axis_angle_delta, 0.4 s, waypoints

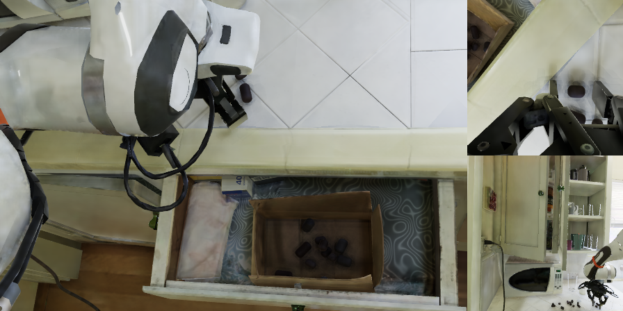R 532 -240 21, 0 0 -100, 97 23 0, 42. Camera 174 -311 711, 38 11 -92, -35 -90 -26

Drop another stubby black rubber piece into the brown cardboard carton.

position: 0.2 -0.1 -0.1; rotation: -0.19 0.93 -0.33 0.4; gripper: 4.2
